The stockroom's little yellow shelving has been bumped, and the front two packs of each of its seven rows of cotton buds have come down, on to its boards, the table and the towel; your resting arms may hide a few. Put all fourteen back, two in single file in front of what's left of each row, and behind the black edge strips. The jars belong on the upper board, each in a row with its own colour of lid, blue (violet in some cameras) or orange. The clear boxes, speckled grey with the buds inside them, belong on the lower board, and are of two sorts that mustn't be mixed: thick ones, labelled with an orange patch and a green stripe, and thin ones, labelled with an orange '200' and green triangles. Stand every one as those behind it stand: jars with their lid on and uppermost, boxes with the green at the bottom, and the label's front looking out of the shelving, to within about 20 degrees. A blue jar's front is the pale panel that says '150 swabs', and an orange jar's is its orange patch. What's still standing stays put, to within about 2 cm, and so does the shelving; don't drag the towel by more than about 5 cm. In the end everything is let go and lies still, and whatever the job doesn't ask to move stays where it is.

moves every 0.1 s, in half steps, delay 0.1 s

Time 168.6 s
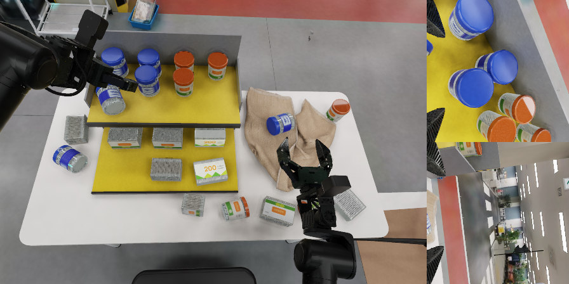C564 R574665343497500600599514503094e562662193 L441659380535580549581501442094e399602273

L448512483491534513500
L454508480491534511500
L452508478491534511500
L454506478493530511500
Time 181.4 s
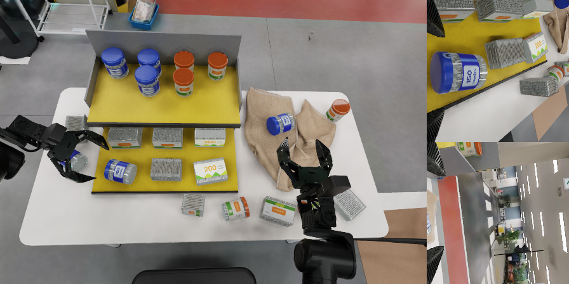C564 R574665343497500600599514503094e562662193 L427699323572568485475506403095e393624258

hold
hold
hold
L512512497498500502500
L524522494496498504500
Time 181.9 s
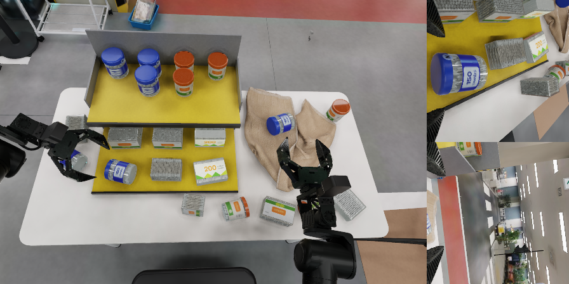C564 R574665343497500600599514503094e562662193 L428700324571569485475505403095e394624259

L533530489
L533532485496500502500
L521522488
L519518490
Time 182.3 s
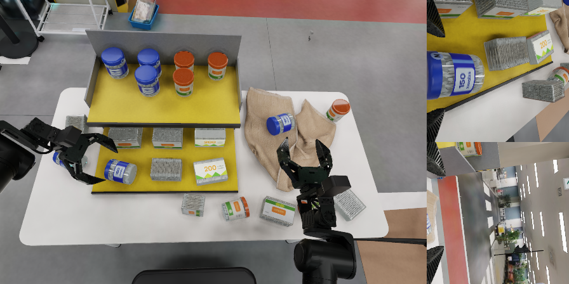C564 R574665343497500600599514503094e562662193 L433705322570570485476503403095e393625257

L517520492
L519520490
L517516492
L514514495
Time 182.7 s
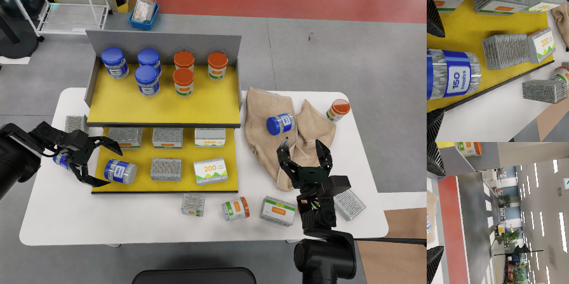C564 R574665343497500600599514503094e562662193 L436708322569570485476503403095e393626257

L514514495
L510512495
L508512495
L508512495
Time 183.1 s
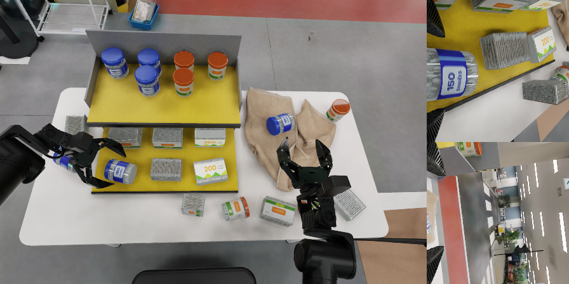C564 R574665343497500600599514503094e562662193 L438710321570570485476503403095e394627257

L508510495500500500460
L504508496500500500460
L502506496500500500460
L502504496500500500460
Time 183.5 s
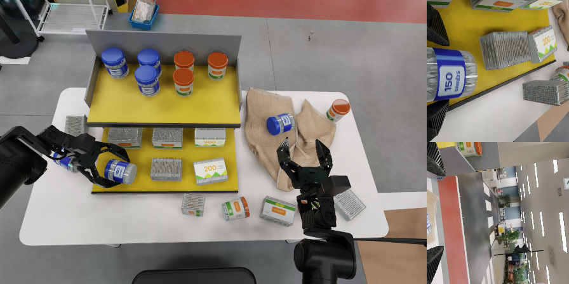C564 R574665343497500600599514503094e562662193 L439711321570570485476503403068e394627257

L502504496498500500460
L500504496498500500460
L500504496498500500460
L500504496
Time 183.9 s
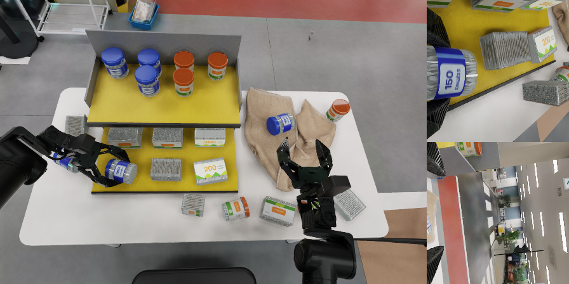C564 R574665343497500600599514503094e562662193 L439711321570570485476503403068e394627257

L500502498
L500502498
L500502498
L500502498
L500502498
L500502498
L500502498
L500502498
L500502498
L500482498
L500460498
L495432513508506503490
L492414527514510505490
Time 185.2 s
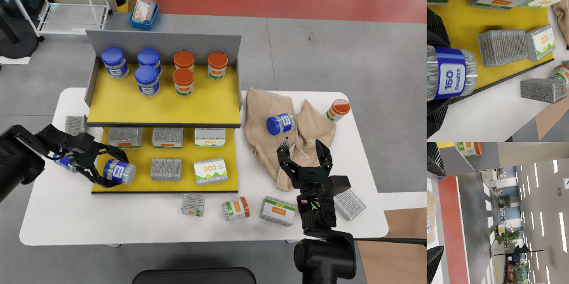C564 R574665343497500600599514503094e562662193 L439705320568571484475502403068e390623256

L488408543521514512490
L483410552526518518490
L483410560530520517490
L481416560530520517490
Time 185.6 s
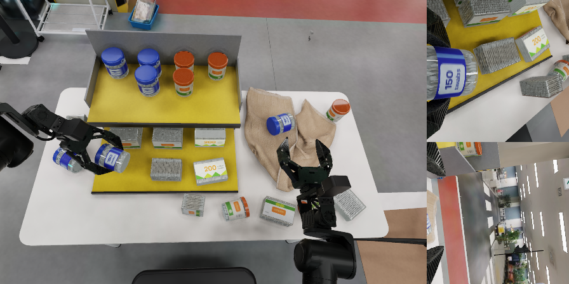C564 R574665343497500600599514503094e562662193 L436692327559580487464511407068e386616256

L483422558530520519490
L485424560530520519490
L487430559530518521490
L489434559530518521490
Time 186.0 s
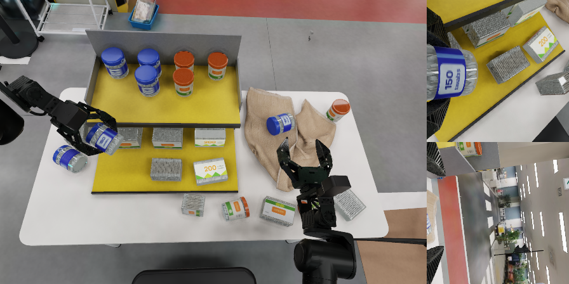C564 R574665343497500600599514503094e562662193 L431680337544589495449521416068e386609259

L493440559530518519490
L494446561530518521490
L494458561530516521490
L497466558530516521490e511492515
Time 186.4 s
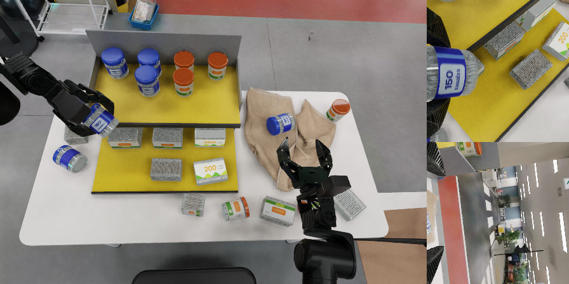C564 R574665343497500600599514503094e562662193 L428671348529595509435527428068e388604262

L495478557528516523490e513496513
L503480558526514522490
L501484556526514524490
L501486554526516524490
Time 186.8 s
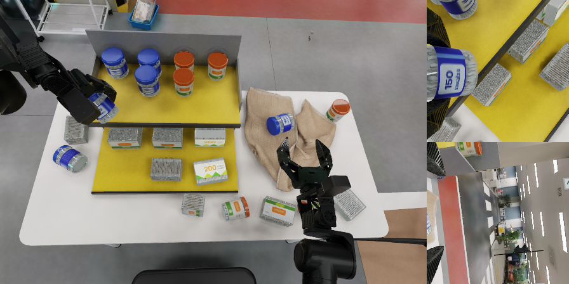C564 R574665343497500600599514503094e562662193 L426668360513596526424526441068e390603265

L499490552526514526490
L501490552526514526490
L505490550524516526490
L503490550524514526490
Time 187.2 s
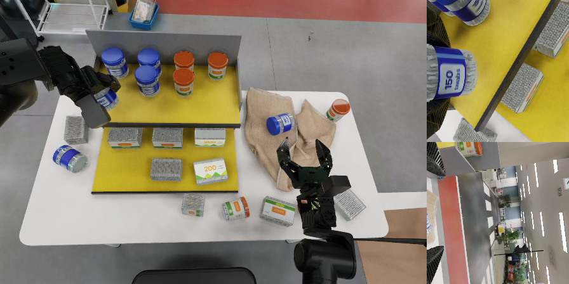C564 R574665343497500600599514503094e562662193 L424668372496589545413519455068e393602267

L504490548524514526490
L506492542520512522490
L507494528513508515490
L504492524511506513490
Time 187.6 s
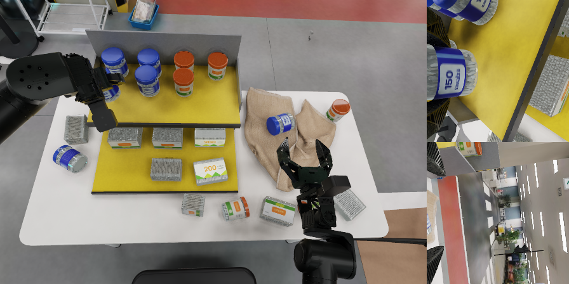C564 R574665343497500600599514503094e562662193 L424667380486581557407510464068e395603269

L504492524511508513490
L508492521511508511490
L504492520511504509490
L505494512506502503490
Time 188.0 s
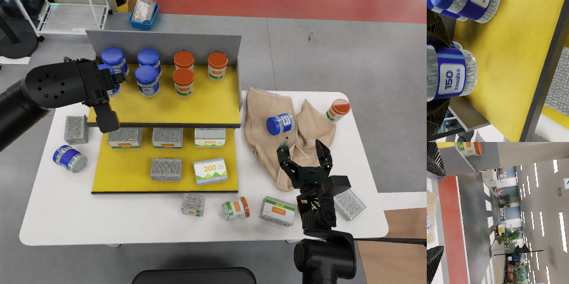C564 R574665343497500600599514503094e562662193 L424666384481575564405504468068e396603270

L507496507504504504490
L503494514507504507490
L505494516507504507490
L507496513505504506490
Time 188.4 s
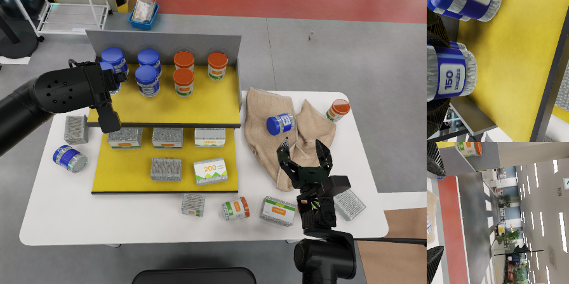C564 R574665343497500600599514503094e562662193 L424666386480572567404501471068e396604270

L501496508
L500494504
L500492504
L500492504
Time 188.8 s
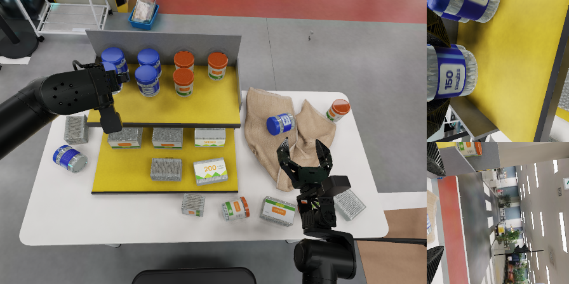C564 R574665343497500600599514503094e562662193 L425667387479571567404499471068e397604271

L500492502
L500492502
L500494502
L498496502
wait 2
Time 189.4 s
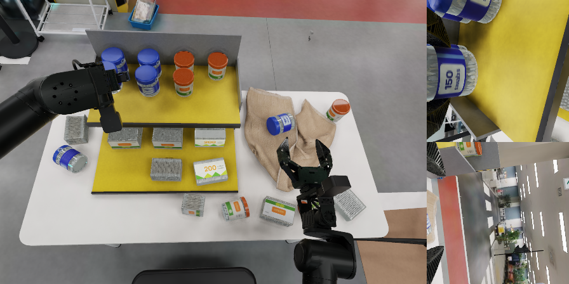C564 R574665343497500600599514503094e562662193 L425666387479571568404499471068e397604271

hold
L503512506502502500490
L503524510502504500490
L502530504500504500490
L500528502
L500522504
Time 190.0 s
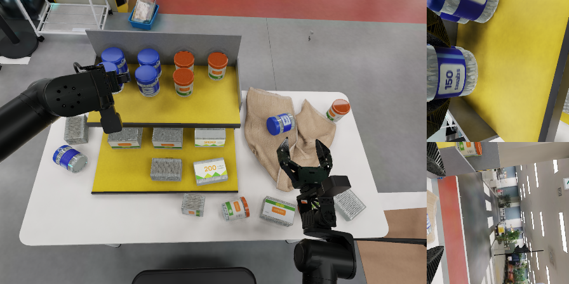C564 R574665343497500600599514503094e562662193 L425669389481570569404501473068e398605271

L500522504
L500520502
L500520502
L500520502
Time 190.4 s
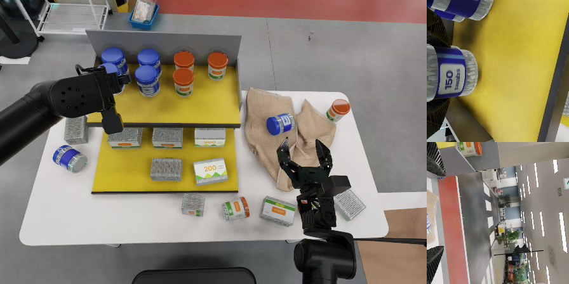C564 R574665343497500600599514503094e562662193 L425672390481570569404501473068e399606271

L502516500500502500514
L500512500500502500513
L500510498498500502511
L500510496498500502505
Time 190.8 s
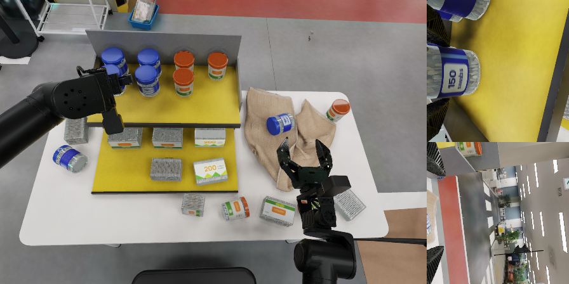C564 R574665343497500600599514503094e562662193 L425673391482569570403501474076e400607272

L502508496
L502506496
L502508496
L502506498
L500504498
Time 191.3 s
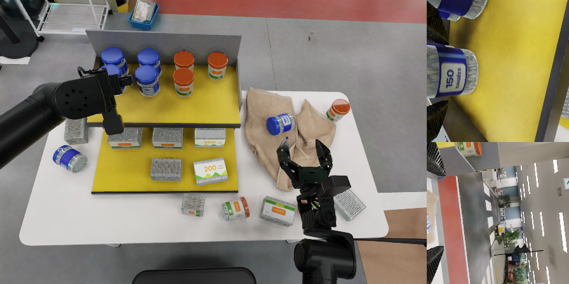C564 R574665343497500600599514503094e562662193 L425674390482570569403500474079e400607272

hold
hold
L505488486
L508474473
L512454461
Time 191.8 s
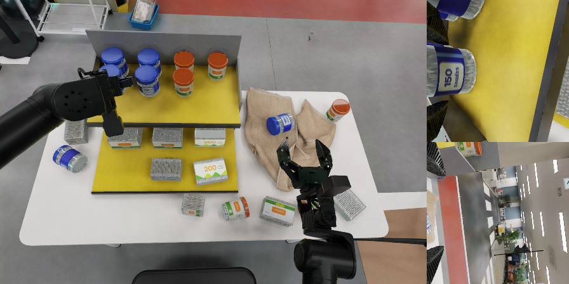C564 R574665343497500600599514503094e562662193 L425673387481570569403499474079e397606270

L516440452
L501454446504508498505
L486476439504516496505
L472494440502514498500
